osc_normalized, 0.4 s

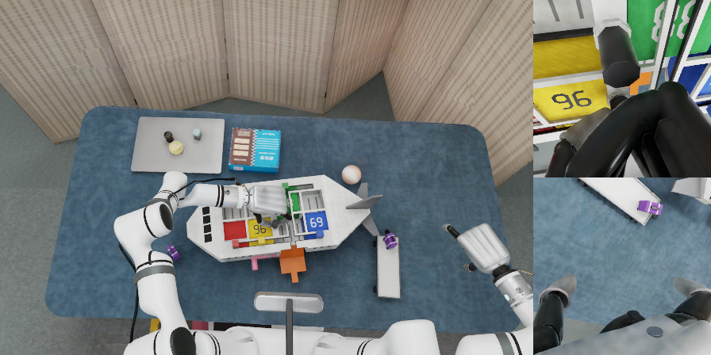R 278 -441 246, 22 13 -97, 83 49 26, 98, tips 2 71 144, -5 159 145, -14 80 85, -30 80 74, -46 82 67. L 354 25 155, -48 -21 -85, 13 -98 17, 18, tips 7 98 119, 27 115 142, 22 86 74, 40 82 70, 57 84 61. Camera -16 50 1337, 40 0 -92, 3 -100 1

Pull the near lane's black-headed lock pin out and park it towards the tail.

[0.000, 0.000, 0.000, 0.000, 0.000, 0.000, -1.00, 0.000, 0.000, 0.000, 0.000, 0.000, 0.000, 0.000, 0.000, 0.000, 0.000, 0.000, 0.000, 0.000, 0.000, 0.000, 0.000, 0.002, 0.119, 0.003, 0.000, -0.005, 1.00, 0.000, 0.000, 0.000, 0.000, 0.000, 0.000, 0.000, 0.000, 0.000, 0.000, 0.000, 0.000, 0.000, 0.000, 0.000]
